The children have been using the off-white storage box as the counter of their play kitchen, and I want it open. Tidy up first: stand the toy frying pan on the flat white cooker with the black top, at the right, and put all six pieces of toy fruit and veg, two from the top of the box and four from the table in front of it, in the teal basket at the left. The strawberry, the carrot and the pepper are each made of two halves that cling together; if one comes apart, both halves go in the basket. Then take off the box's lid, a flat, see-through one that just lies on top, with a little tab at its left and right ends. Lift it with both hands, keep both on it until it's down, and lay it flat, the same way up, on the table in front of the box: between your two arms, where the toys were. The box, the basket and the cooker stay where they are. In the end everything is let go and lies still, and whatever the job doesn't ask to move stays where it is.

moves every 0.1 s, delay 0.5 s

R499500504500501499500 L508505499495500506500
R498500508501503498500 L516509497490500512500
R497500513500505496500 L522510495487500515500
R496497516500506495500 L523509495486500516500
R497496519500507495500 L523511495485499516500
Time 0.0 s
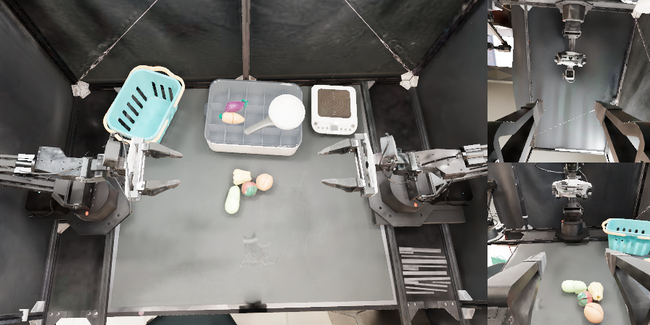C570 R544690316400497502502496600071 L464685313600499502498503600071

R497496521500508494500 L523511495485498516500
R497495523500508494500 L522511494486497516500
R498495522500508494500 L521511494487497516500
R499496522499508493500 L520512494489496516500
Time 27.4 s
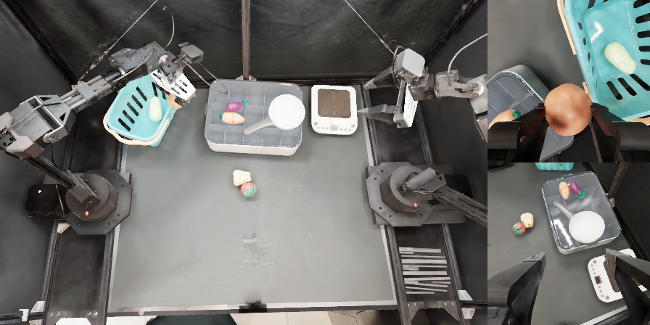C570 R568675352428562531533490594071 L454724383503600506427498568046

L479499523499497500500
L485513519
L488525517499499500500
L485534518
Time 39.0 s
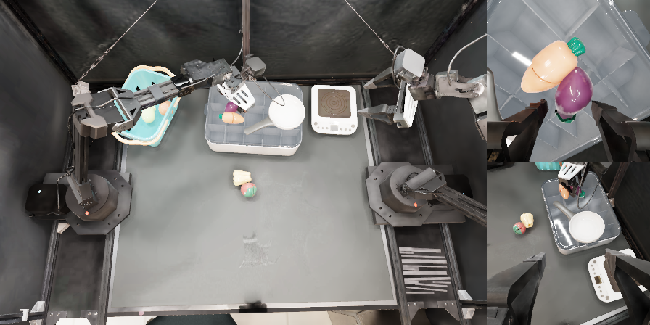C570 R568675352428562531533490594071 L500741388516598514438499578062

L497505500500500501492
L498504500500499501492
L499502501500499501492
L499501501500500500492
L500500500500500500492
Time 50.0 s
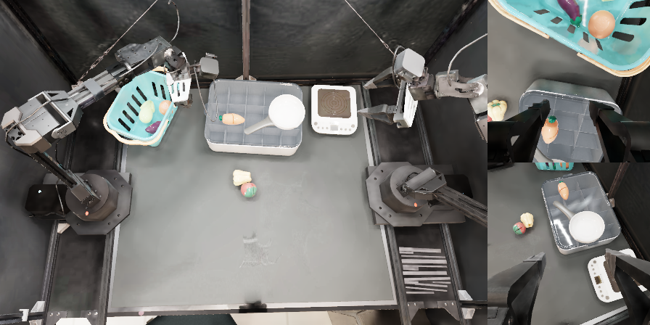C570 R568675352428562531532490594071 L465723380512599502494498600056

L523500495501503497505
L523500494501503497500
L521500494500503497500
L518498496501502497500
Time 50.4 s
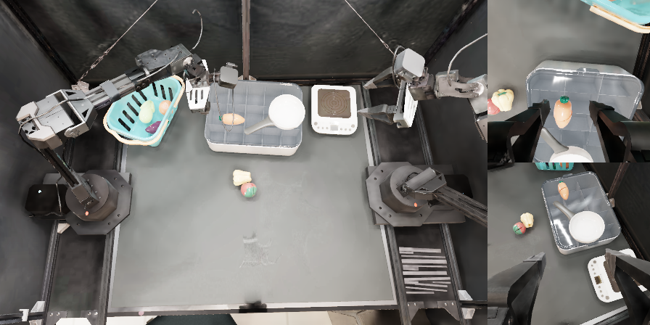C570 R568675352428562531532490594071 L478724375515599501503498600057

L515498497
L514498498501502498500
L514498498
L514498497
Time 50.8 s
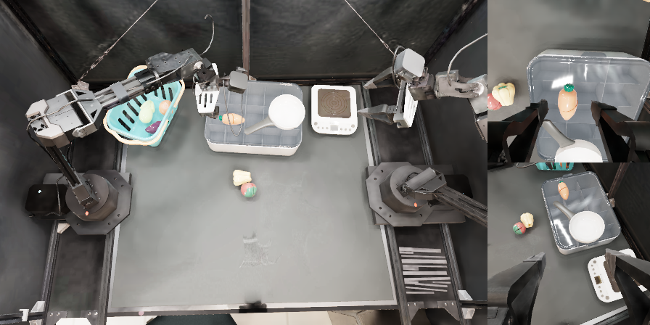C570 R568675352428562531532490594071 L484726373517599501507498600061

L513498497501502498500
L510497498
L507496499
L506495500
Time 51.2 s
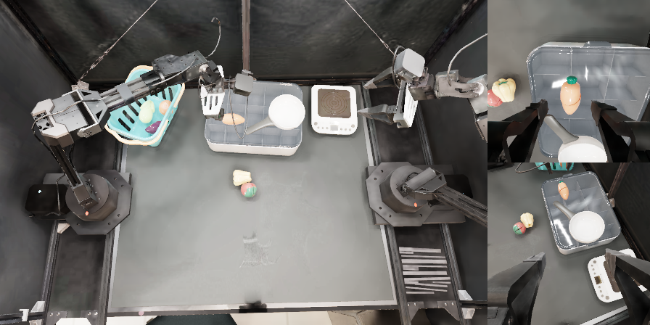C570 R568675352428562531532490594071 L487726372518598501509497600061

L506495500
L505496500
L505496500
L504497500
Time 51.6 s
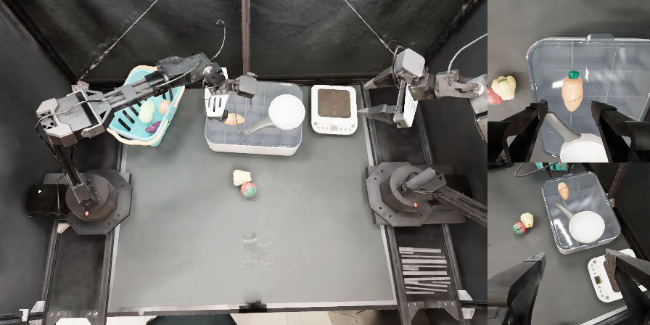C570 R568675352428562531532490594071 L490727371518598501510497599061

L503498500
L502499500
hold
hold
hold
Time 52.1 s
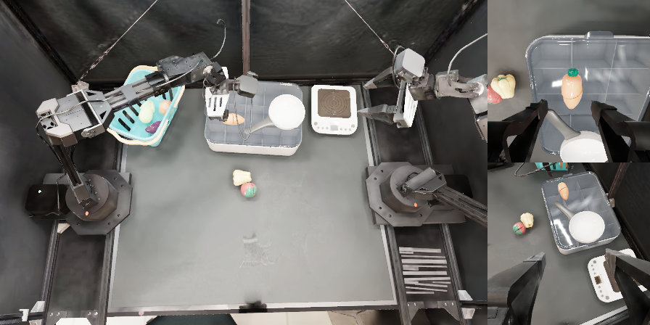C570 R568675352428562531532490594071 L490726371519598501510497599061

hold
L503513501
L507526501
L507534501
L505536500
L503532499
L503528499
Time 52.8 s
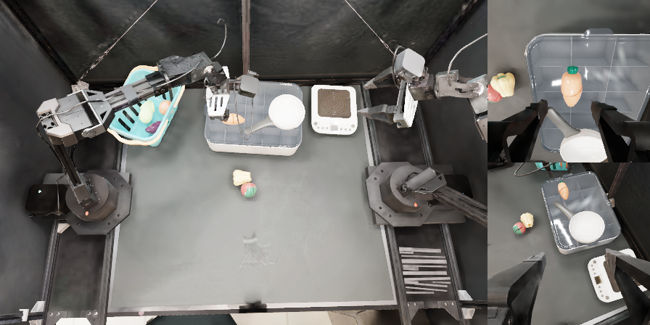C570 R568675352428562531532490594071 L491726371520598502510496599061

L501521499
L500516498
L498510498
L497507498
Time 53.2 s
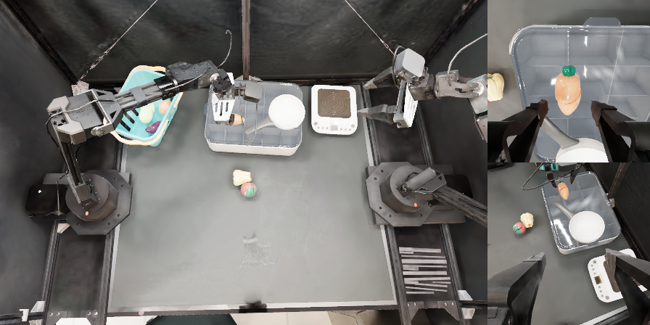C570 R568675352428562531532490594071 L495736372521598502510496599061

L497505498
L497505497
L496504498499500501495
L496503498499500501495
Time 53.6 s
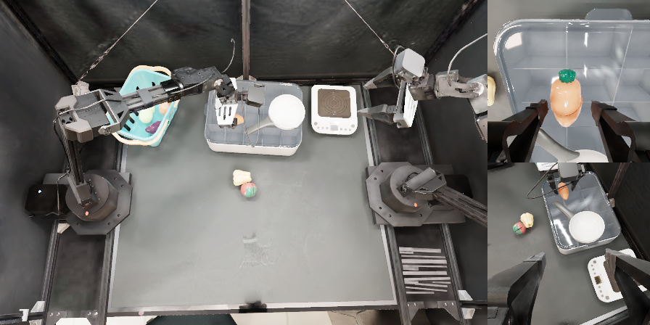C570 R568675352428562531532490594071 L496742373521598502510496599061

L497502499499500501492
L498502499500500501492
L498500500500500501492
L499501500500500500492
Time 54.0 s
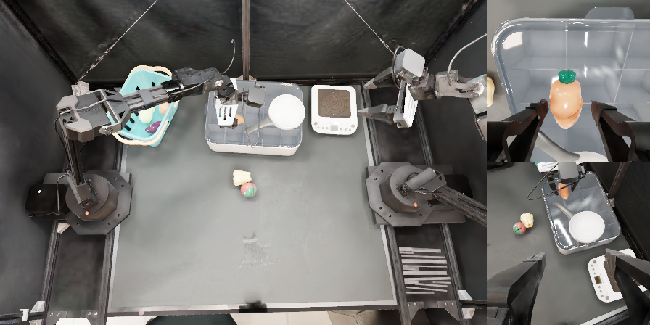C570 R568675352428562531532490594071 L496742373521598502510496599060

L499501500499500500492
L500500501500500500492
L500499501500500500492
L500499501500500500492
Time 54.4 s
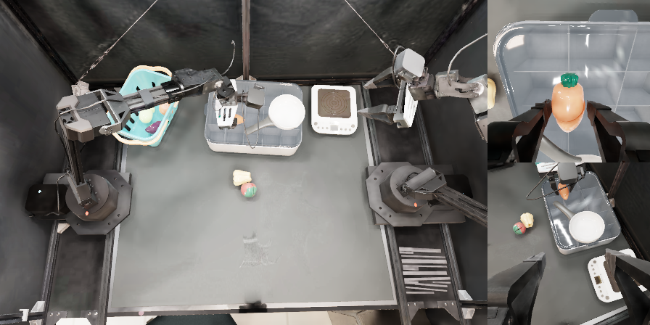C570 R568675352428562531532490594071 L496743372520598501510497599050

L500499501500500500492
L500499502500500500492
L500500501500500500492
L500499501500500500495
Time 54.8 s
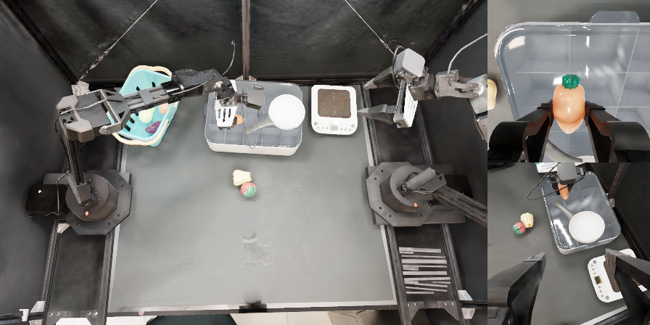C570 R568675352428562531532490594071 L496743372520598501511497599038

L501499500500500500506
L499490501
L498481502
L484471506501503501500
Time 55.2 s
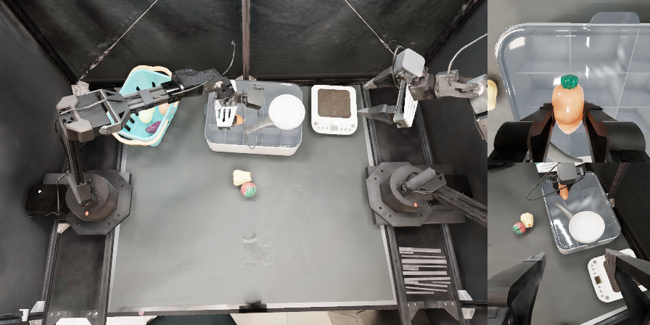C570 R568675352428562531532490594071 L495743372519598501511497599034

L471462511502505501500
L463462514503504501500
L461469514502503501500
L461476512501503502500
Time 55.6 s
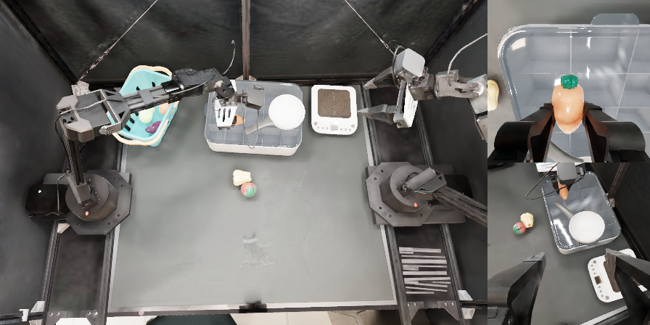C570 R568675352428562531532490594071 L495743371518598500511498599034

L461482511501504502500
L458485511501504503500
L458487511501504503500
L457490511501504503500
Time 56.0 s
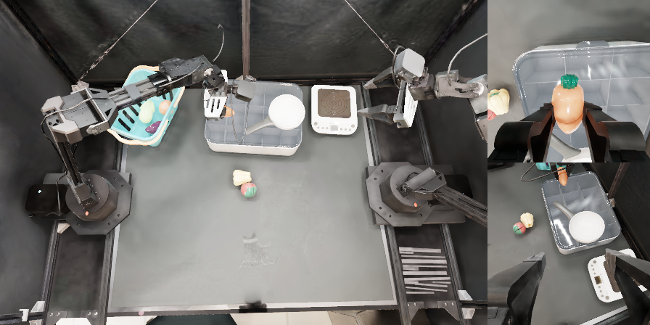C570 R568675352428562531532490594071 L486733374516599500517497598034

L457492510501505503500
L457493510501504503500
L457494510501504503500
L457495510501504503500
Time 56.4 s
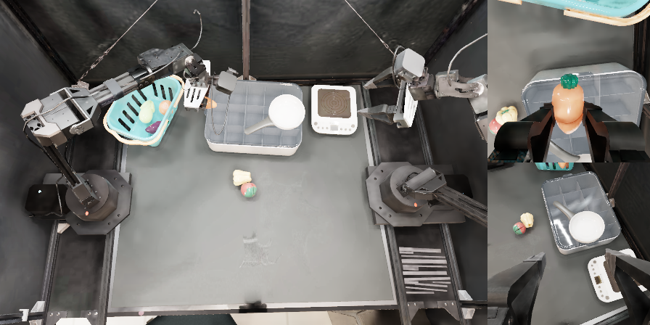C570 R568675352428562531532490594071 L473727378513599501523496597034

L457496510501504503500
L457501510500504503500
L457504510501505504500
L458507509501504504500
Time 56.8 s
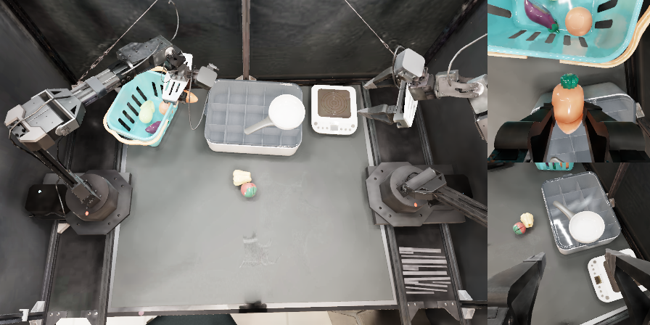C570 R568675352428562531532490594071 L458725381509600501530496595034

L467518507501503503500
L474529505
L479535504
L486539502
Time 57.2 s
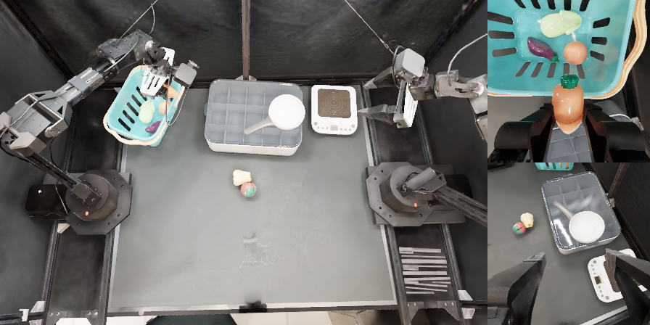C570 R568675352428562531532490594071 L444724385506600502537496593034

L492543499
L496543497
L497531497
L497528497
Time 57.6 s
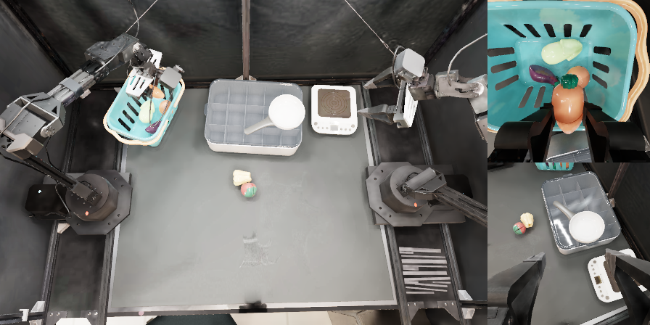C570 R568675352428562531532490594071 L433730388503600504541495591034

L496526497
L496525497
L496521497
L496519497
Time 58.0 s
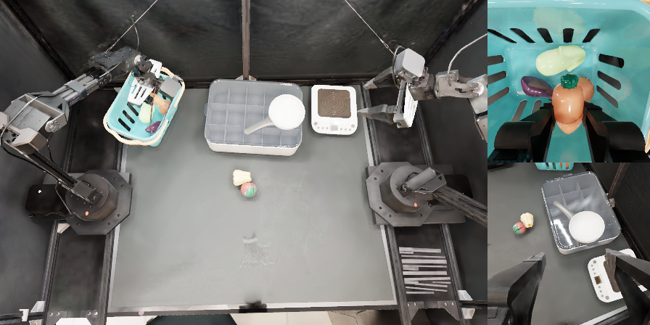C570 R568675352428562531532490594071 L431743389503600504541495591034

L496516496
L496515496
L496514496
L496514496
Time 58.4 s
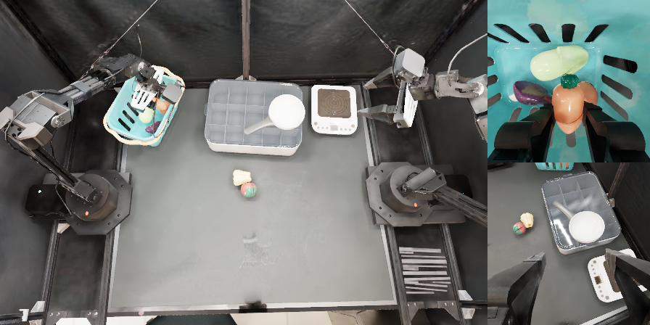C570 R568675352428562531532490594071 L431750389503600504541495591034

L496513496
L496510496
L496508496
L496508496
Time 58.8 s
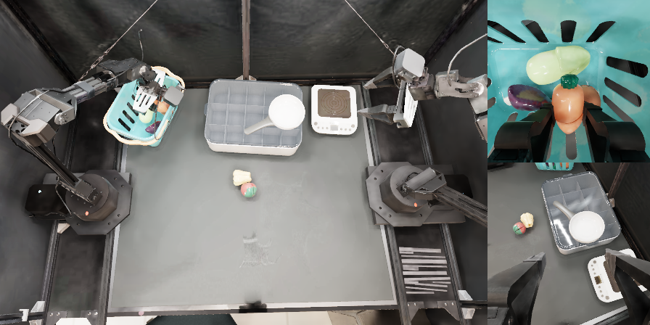C570 R568675352428562531532490594071 L431753389503600504541495591034

L496507496
L495508496
L495508496
L496506496
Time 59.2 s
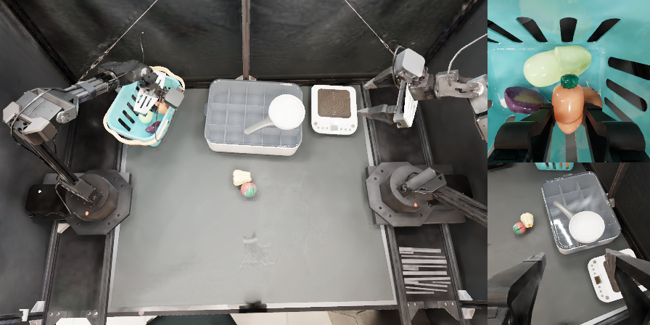C570 R568675352428562531532490594071 L431755389503600505541494591034

L497505496
L498505496
L498504496
L498505497
L498505496
L498504496
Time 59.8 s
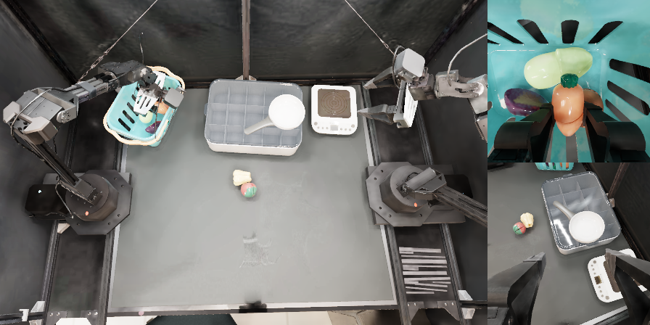C570 R568675352428562531532490594071 L431756389503600504540495591034

L498504496
L498504496
L498504496
L498504496
L498504497
L499504497
L498504496
L499502498
L500499501
L500499500498500501514
L500500500499500501512
L501500500499501500507
L502500500
L502499500
L502500499
L502485500
L502470500
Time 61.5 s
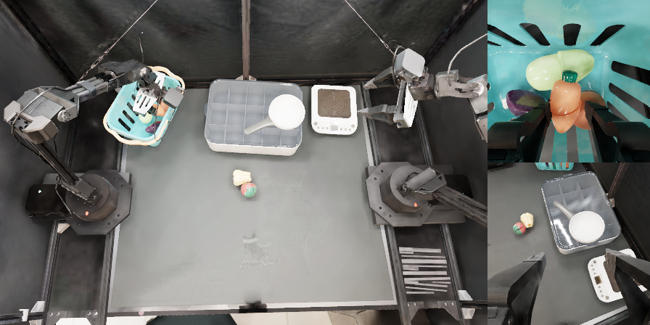C570 R568675352428562531532490594071 L430756389502600503540497591046

L502449501
L502435503
L502429502502503498500
L502428501502505498500
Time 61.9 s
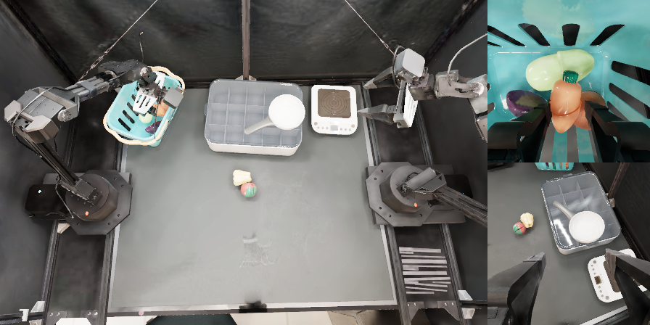C570 R568675352428562531532490594071 L430756389502600502541497591046

L512446490501508498505
L522465480500509497505
L529477474500510497500
L531487473501509497500
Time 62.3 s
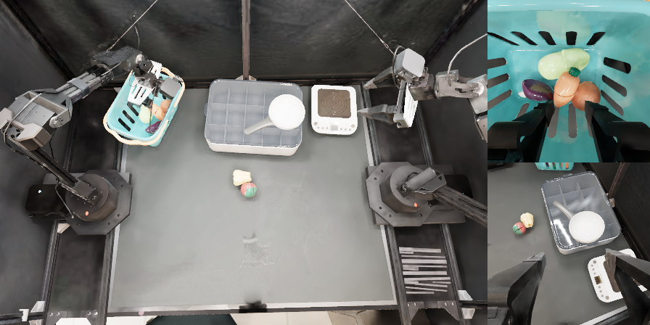C570 R568675352428562531532490594071 L430741389502600500541499591046

L530495472501508497500
L531500471500507497500
L520501478500504498500
L520501478500504498506
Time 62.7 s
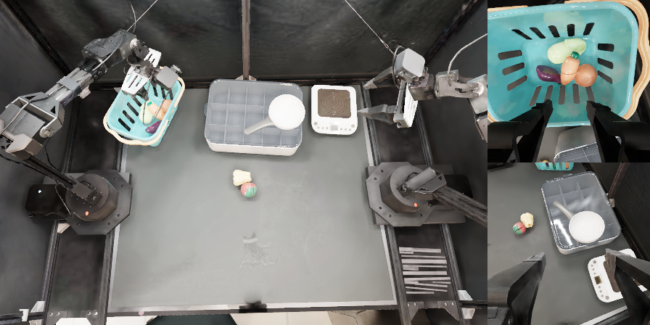C570 R568675352428562531532490594071 L434726384503600498548500588050

L523503475500505498506
L528505470500507498500
L520503477500505498500
L520504477499504499500
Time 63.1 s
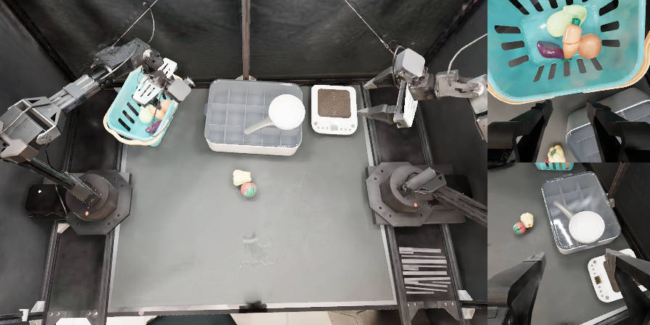C570 R568675352428562531532490594071 L445725375506600497557499582050

L523506475499505499500
L528508470499507499500
L521506477499505499500
L520506478499504499505
